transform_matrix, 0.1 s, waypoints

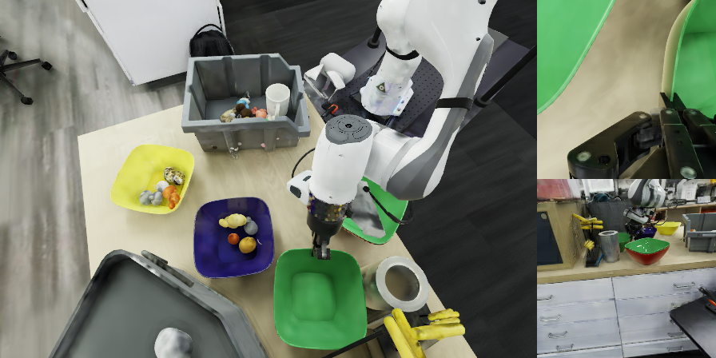R 659 223 77, 26 25 -93, 67 64 36, 3. Camera 818 226 703, -30 -32 -90, -73 69 0
matrix: -0.691 0.674 0.263 0.659 0.723 0.643 0.251 0.223 0.000 0.363 -0.932 0.077; gripper: 0.003

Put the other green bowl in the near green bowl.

matrix: -0.691 0.674 0.262 0.647 0.723 0.645 0.248 0.212 -0.002 0.361 -0.933 0.085; gripper: 0.000
